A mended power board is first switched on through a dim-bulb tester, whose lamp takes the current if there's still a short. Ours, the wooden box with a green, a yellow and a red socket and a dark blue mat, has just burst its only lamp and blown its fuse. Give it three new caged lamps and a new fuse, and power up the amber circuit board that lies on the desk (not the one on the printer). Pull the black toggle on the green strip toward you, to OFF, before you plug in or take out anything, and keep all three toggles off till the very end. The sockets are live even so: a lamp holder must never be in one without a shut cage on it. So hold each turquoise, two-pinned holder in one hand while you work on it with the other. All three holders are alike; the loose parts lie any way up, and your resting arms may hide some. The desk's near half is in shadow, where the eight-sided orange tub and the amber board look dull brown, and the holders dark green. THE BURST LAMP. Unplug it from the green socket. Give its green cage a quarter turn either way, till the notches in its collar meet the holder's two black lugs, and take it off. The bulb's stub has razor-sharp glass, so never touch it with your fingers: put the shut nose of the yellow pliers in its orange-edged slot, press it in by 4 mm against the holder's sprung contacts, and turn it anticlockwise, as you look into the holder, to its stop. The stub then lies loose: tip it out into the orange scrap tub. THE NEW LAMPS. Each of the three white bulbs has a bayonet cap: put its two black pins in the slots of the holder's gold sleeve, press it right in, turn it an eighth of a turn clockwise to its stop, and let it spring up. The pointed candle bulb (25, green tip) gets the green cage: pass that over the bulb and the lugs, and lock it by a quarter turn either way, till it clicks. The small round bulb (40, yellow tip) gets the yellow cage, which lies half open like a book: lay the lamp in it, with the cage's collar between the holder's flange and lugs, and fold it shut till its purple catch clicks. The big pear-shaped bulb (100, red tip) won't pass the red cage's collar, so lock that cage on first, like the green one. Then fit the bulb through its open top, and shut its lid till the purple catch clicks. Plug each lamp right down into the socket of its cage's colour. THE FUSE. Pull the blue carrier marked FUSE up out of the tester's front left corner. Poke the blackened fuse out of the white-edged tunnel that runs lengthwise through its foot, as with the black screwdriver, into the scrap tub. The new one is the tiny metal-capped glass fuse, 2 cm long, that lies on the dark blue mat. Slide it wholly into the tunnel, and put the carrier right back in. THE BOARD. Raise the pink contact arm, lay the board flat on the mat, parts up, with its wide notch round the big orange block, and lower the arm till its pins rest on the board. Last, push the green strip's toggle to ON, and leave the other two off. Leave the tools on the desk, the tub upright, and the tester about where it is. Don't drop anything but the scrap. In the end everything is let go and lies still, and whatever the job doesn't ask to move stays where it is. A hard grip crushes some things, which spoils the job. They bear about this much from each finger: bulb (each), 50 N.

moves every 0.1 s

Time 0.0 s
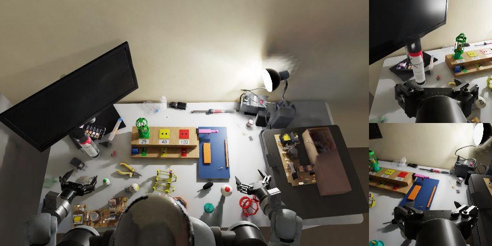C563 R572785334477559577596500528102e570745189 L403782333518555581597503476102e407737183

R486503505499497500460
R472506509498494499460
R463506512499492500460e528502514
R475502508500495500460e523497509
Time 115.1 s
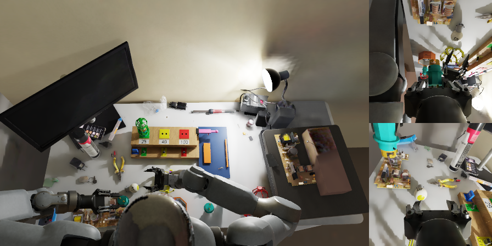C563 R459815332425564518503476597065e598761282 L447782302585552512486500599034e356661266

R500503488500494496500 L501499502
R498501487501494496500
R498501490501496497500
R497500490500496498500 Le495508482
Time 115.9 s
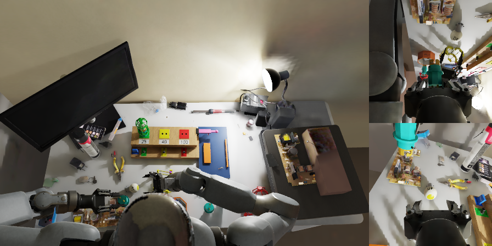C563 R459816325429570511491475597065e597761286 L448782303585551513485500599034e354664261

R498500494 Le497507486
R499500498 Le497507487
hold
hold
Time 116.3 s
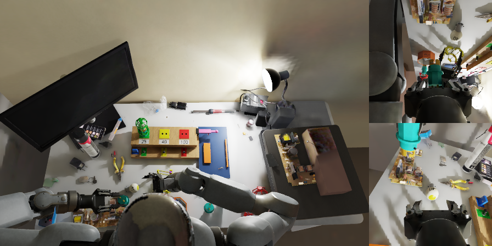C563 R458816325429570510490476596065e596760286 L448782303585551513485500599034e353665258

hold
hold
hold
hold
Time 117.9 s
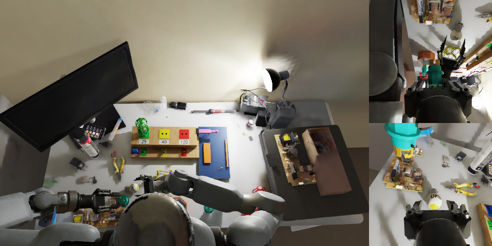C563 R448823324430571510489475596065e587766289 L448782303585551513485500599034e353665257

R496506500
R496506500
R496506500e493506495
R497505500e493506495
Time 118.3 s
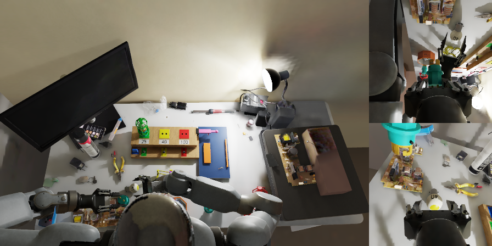C563 R446825324430571510489475596065e585767288 L448782303585551513485500599034e353665257

R498502500499500500460
R500501502500500500460
R500500502500500500460
R501500502500500500460
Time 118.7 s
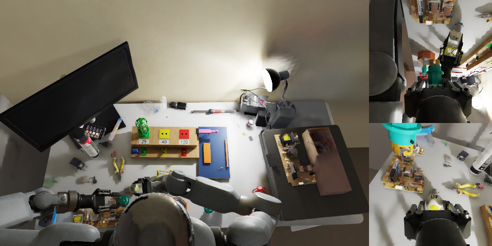C563 R446826324430571509488476596043e584768288 L448782303585551513485500599034e353665257

R501500502500500500460
R500500502500500500460
hold
hold
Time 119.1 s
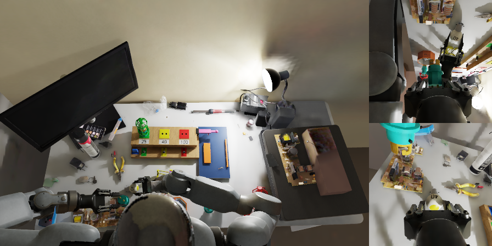C563 R446826324430571509488476596043e584768288 L448782303585551513485500599034e353666258

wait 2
R500487500 L502500510494497497490
R500473500 L503500520487494493490
R502462502500501501490 L502501527486493492490
R505461503500502502490 L500502526486493492490
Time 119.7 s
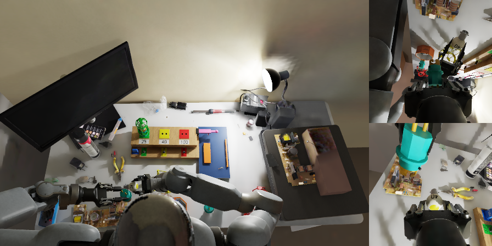C563 R447816325430571509489477597043e585767289 L450782310589545511478520596034e351674258

R504476502 L500502516492496495490
R514484506499505504490e513500482 L499502514494497497490
R526487511498509506490e523499469 L501501516490496495490
R529489511497509505490 L501500518491495495490
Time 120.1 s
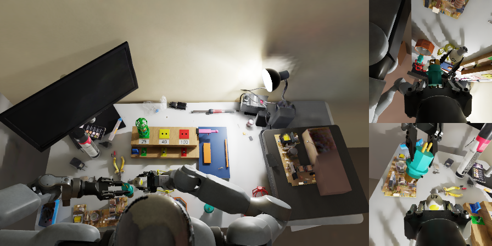C563 R453809328427567514499478598043e592765283 L450782315591540510475534591034e349683258

R528490511497509506490 L500501519492495495490
R530489514498510508490 L501500519490495494490
R530493512497509506490 L501500519491495495490
R530493512497509506490 L500500519491495495490
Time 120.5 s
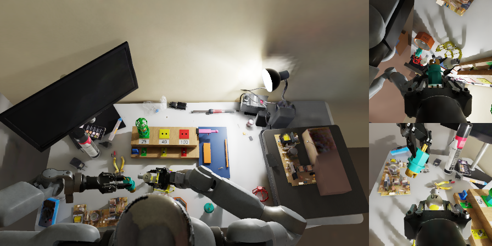C563 R464805333423560521513483598043e601762272 L451783322593535511472549583034e348692257

R531490514497511507490 L501500520490495494490
R531494511497510505490 L501501519491495495490
R529492511498509506490 L501500519492495495490
R531490513497510507490 L502500520490495494490
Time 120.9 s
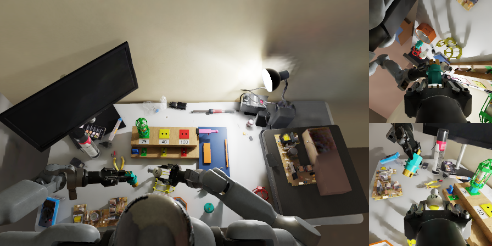C563 R476801338421553530528489595043e608756262 L453783329595529513471563572034e348701257

R531494512497510505490 L502500519491495495490
R530493512497509505490 L503500520491495495490
R531491512497510507490 L505501521490495494490
R530493513498510506490e510487478 L505501519491495494490
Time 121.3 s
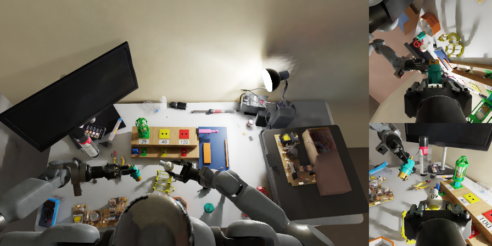C563 R488797344421547539542496591043e614750254 L455783336596523515472575560034e349711258

R530495511497509505490e508488478 L505501520491495495490
R531492513497510507490 L508502522490495495490
R530494513497510506490 L508501520491495495490
R529496514496510505490 L510502521490494494490
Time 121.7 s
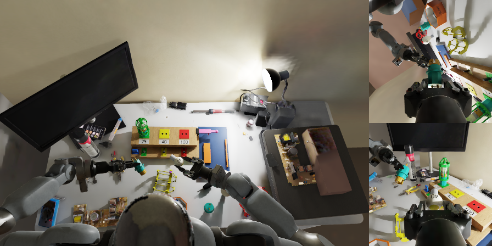C563 R499793349422541548554504584043e617745246 L459784343596518519475585546034e352720260

R530493518497511507490 L514503525489494494490
R523495515498508505490 L512502519492496495490
R501502513498504501490 L513502521491495495490
R483501516 L518505526487493493490
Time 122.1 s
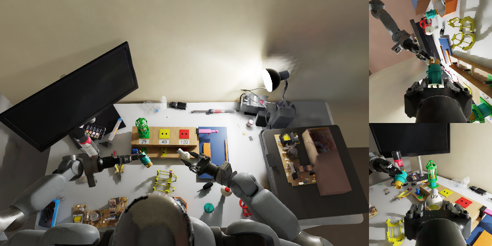C563 R505792355425538554561510578043e617745245 L465785352596514524479593531034e355729262

R482499512 L515503517491496495490
R493499505 L514505517492496496490
R499502500 L518505525489494494490
L519503519491496494490
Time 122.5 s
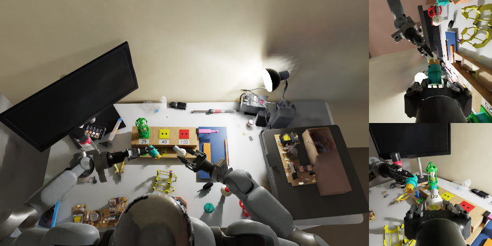C563 R502791357425538554561510578043e614749247 L473786360595509528486598516034e360739265

L516504518491496495490
L515505521490495495490
L518503518491496495490e510511515
L509503510495498498490e503500512
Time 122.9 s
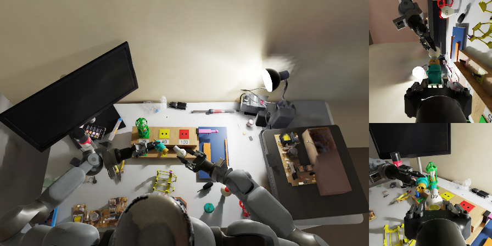C563 R501792357425538554561510578043e614749247 L480787366594507533492600503034e365745269

L507503509497498499490
L508504510496497498490
L509503510495498497490
L506502508496498498490e502500509
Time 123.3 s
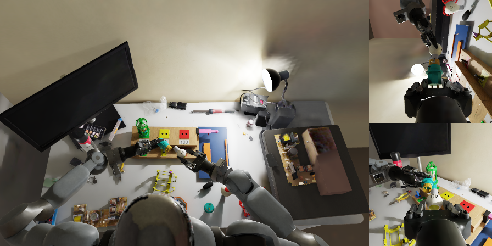C563 R501792357425538554561510578043e614749247 L483788370593506535495600497034e367747272

L504502508497498499490e500497509
L503503504497499500490
L502502505498499499490
L504501505498499499490
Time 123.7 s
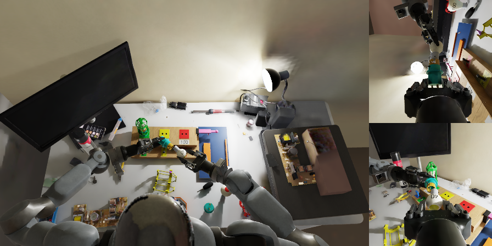C563 R501792357425538554561510578043e614749247 L485789372593506536496600493034e367746274

L504501505498499499490
L503501504498499499490
L501501503e499496506
Le498495505
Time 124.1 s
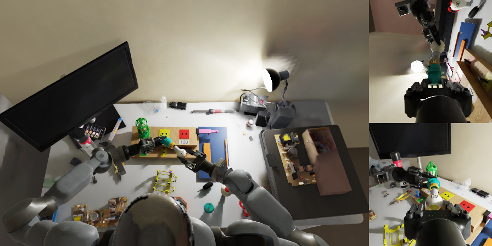C563 R501792357425538554561510578043e614749247 L487789373593505537498600491034e368747276

L498501501
L497501501
L498500501
L498500501
hold
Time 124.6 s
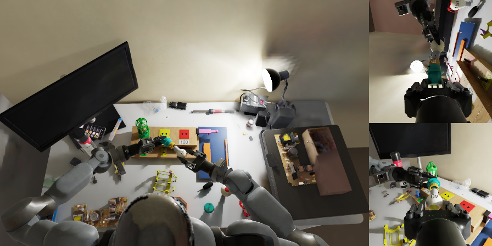C563 R501792357425538554561510578043e614749247 L486789373593506537498600491034e368746276

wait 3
R500498501505498499490
R499495502510495498490
R498498502506497498490
R497501503
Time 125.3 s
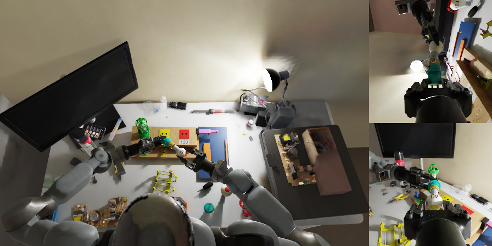C563 R501791358424535554559502581043e614749248 L486789373593506537498600491034e368746276

R496502502
R498504501
R499504501
R498501501
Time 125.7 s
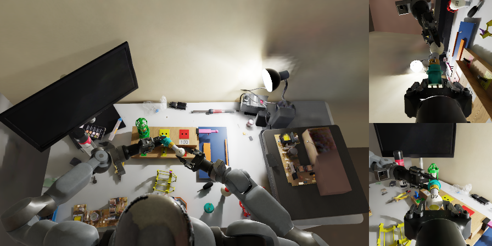C563 R500792359424535554559502581043e613750248 L486789373593506537497600490034e368746276

R497500502
R496500503
R496500503
R498500501
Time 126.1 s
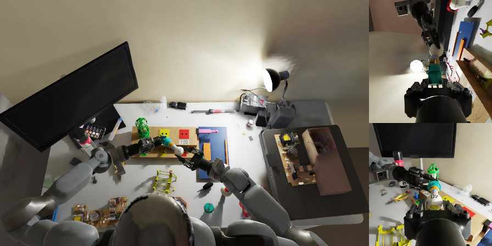C563 R499792360424535554559502581043e612752250 L486789373593506537497600491034e368746276

hold
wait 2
R500499500502499493490
R500497501504499485490
R501494501505499482490
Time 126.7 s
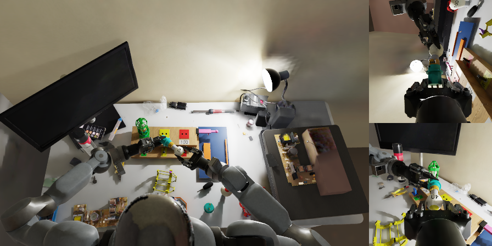C563 R499792360429544555558492581044e613751252 L486789373593506537497600491034e368746276

R500500500500500500490
R500500500500500500490
R502504499500500496490 L500503499
R500498501
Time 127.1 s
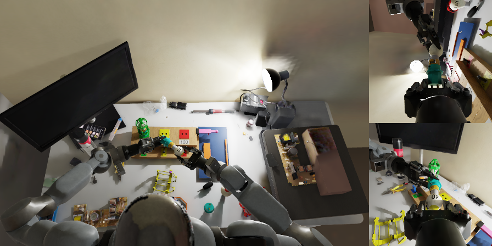C563 R499792360430546555557489581043e613751253 L486789373593506537497600490034e368746276

hold
hold
hold
R501496500495500500490
R500493501490500499490
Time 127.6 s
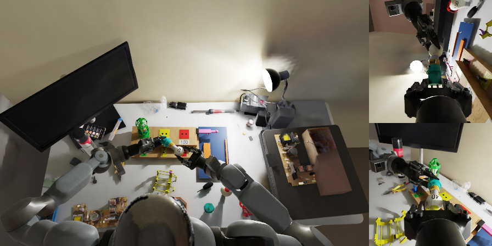C563 R499791360430549552557494582043e613751254 L486789373593506537497600490034e368746276

R497493505494500499490
R494493509
R492496509e499501514 L500502499
R492497509e500499515 L501503498
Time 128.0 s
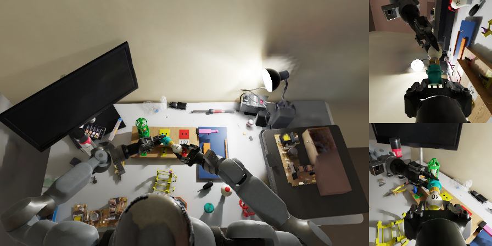C563 R497790362431552551557496582043e612752259 L485788374592505538498600491034e368746276

R495497506494500505490 L501503498
R497496503488501510490 L503502496
R499496503486501512490 L503501495
R499496503487501512490e502497508 L504501495
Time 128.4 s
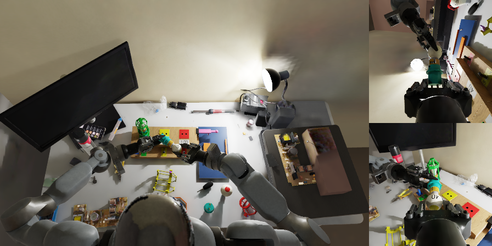C563 R496791362425551542557517580043e611753262 L485789375592506538497600491034e368746276

R499496503487501512490e503495510 L504501495
R499496503487501511490 L504501495
R499496503486502511490 L504501495
R499496503486502511490 L504501495
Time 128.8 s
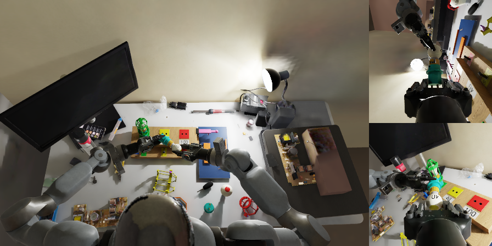C563 R496790362418546534554542573043e612752264 L485789375592506538497600491034e368746276

R499496504487501512490e504493511 L504501495
R499496504487501512490e507489514 L504501495
R500497503487501511490 L504501495
R500497503486502511490 L504501495
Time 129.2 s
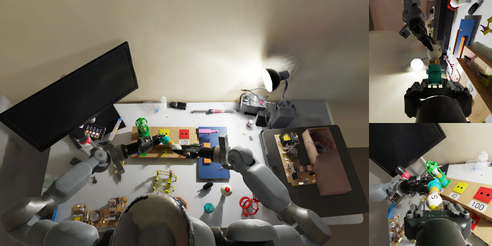C563 R495790362411538526546564562043e613750268 L485789375592506538497600491034e368746276

R499497503486502512490 L504501495
R499497504486502512490e502494512 L504501495
R502498501493501506490e510485511 L504501495
R505499497501500499490 L504501495
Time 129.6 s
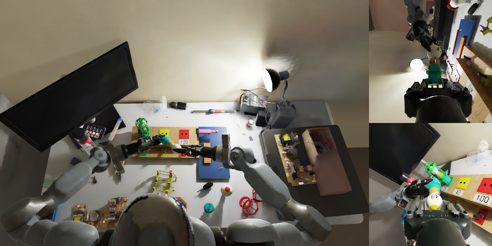C563 R496790361408532522539577551043e614749270 L485789374592506538497600491034e367746276

R504499497 L504500495
R503498498503500499490e510485504 L502500497
R503499497503500499490e511483505
R504499496
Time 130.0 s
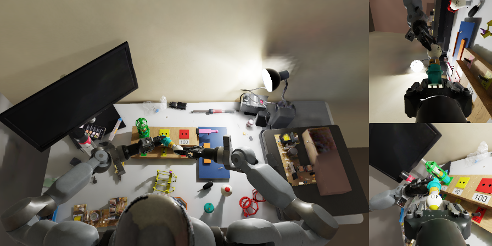C563 R497790360408533523540574554043e617744271 L486789373593506537498600491034e368746276

R503499496502500499490
R503499496503500499490
R503499495503500499490e508486501 L499501502
R502500496e507488502 L498501502
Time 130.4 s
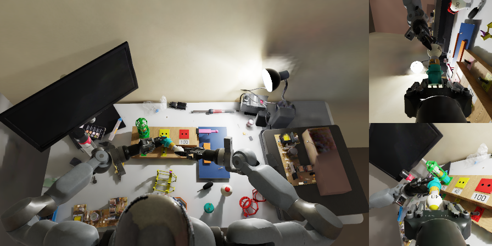C563 R498790358409533524541572556043e619741271 L487789372593505536498600490034e368746276

R501500498 L497501503
L496501504
L497500504
L497501503
L497500503
L497500503
L497500503
R499499501501500499490 L497500503
R497499503502500498490 L497500503
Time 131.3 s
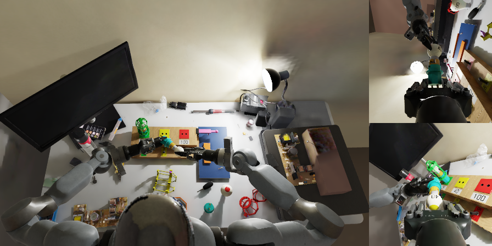C563 R498790359409534525542571557043e620740271 L487789373593505536498600490034e368746276

R497499504 L498500502
R498499502501500499519
R499499501501500500519e502496503
R500499500501500500517e502496503
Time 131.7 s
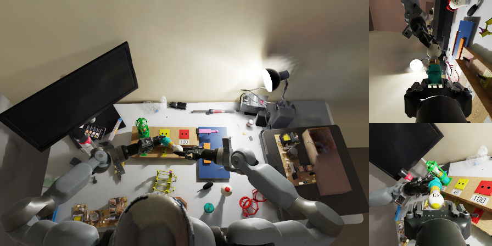C563 R497790359410535525543569558057e619739272 L485789374592506538497600491034e367746276

R500499500500500500507 L504498497
L504498497
L504499497
L503499498
